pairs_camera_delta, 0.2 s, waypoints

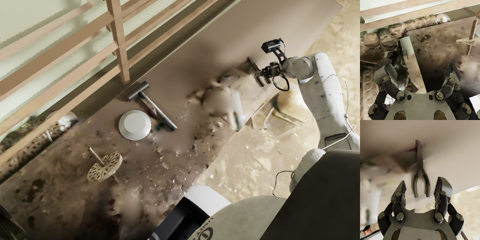R 374 -217 1017, -33 -13 94, 90 -35 27, 76. L -389 354 554, -50 -51 69, 85 -45 28, 120. Camera 856, 14 -34 -93

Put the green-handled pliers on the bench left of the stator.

R: position x=+0 y=+7 z=+15 rotation rx=-0.2 ry=-0.3 rz=-1.6 grip=+1
